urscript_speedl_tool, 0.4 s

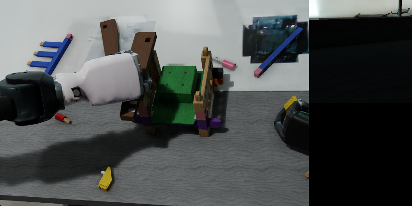R 136 706 506, -12 21 97, -99 -7 -11, 21, tips 2 90 173, 5 135 184, -7 91 119, -28 92 121, -46 95 119. L -150 579 525, 13 70 70, 98 0 -18, 34, tips 14 101 164, 16 159 170, 22 103 108, 41 105 108, 58 110 105. Camera 720, -15 77 62, 98 19 0

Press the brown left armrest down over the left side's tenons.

speedl(in_tool([-0.001, -0.001, -0.001, 0.00, 0.00, 0.00]), a=5) # right
rq_move(255) # right
set_thumb([0.000, 0.000, 0.000]) # right
set_index([0.000, 0.000, 0.000]) # right
set_middle([0.000, 0.000, 0.000]) # right
set_ring([0.000, 0.000, 0.000]) # right
set_little([0.000, 0.000, 0.000]) # right
speedl(in_tool([-0.004, 0.000, 0.002, 0.00, 0.00, 0.00]), a=5) # left
rq_move(255) # left
set_thumb([0.000, 0.000, 0.000]) # left
set_index([0.000, 0.000, 0.000]) # left
set_middle([0.000, 0.000, 0.000]) # left
set_ring([0.000, 0.000, 0.000]) # left
set_little([0.000, 0.000, 0.000]) # left
